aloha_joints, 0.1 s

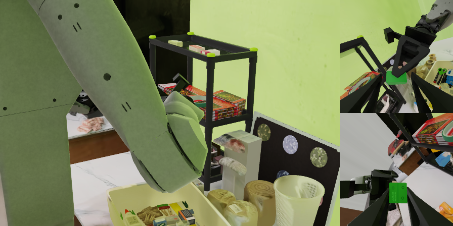R joints -15 -38 57 104 -70 -20 19, 408 92 329, 17 96 -21, 67 -27 -69, 34. L joints -21 39 -21 -106 0 -34 13, 396 111 330, 58 -81 10, -70 -56 -45, 58. Camera -230 -984 743, 51 79 -34, 84 -55 0
[-0.375, 0.680, -0.365, -1.848, -0.006, -0.596, 0.220, 0.65, -0.267, -0.667, 0.990, 1.813, -1.217, -0.349, 0.330, 0.37]

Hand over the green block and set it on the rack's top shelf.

[-0.364, 0.672, -0.372, -1.847, -0.009, -0.571, 0.224, 0.62, -0.267, -0.667, 0.990, 1.813, -1.217, -0.349, 0.330, 0.25]
